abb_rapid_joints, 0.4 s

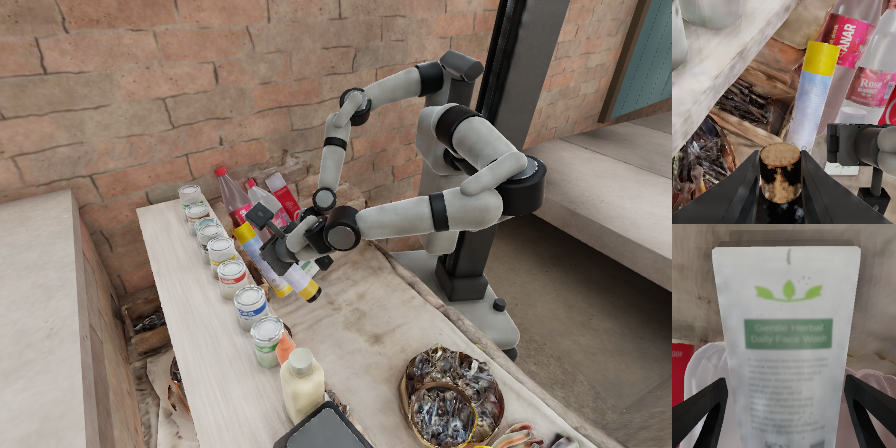R joints -82 -12 -112 -68 0 28 -63, 433 31 69, 21 -41 -89, 64 75 -20, 76. L joints -45 86 -45 -111 79 20 -33, 481 253 275, 52 -66 -54, -64 -72 28, 25. Camera 393 884 770, -8 -82 -56, -99 10 0
T_ROB_R: MoveAbsJ [-82.2,-12.3,-112.4,-67.6,0.0,28.0,-63.5], vmax, fine, tool0;
T_ROB_R: g_MoveTo 75.9;
T_ROB_L: MoveAbsJ [-44.8,86.2,-45.3,-111.0,78.9,20.5,-33.4], vmax, fine, tool0;
T_ROB_L: g_MoveTo 24.8;

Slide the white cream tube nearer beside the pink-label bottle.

T_ROB_R: MoveAbsJ [-82.2,-12.3,-112.4,-67.5,0.0,27.9,-63.4], vmax, fine, tool0;
T_ROB_R: g_MoveTo 21.9;
T_ROB_L: g_MoveTo 0.0;
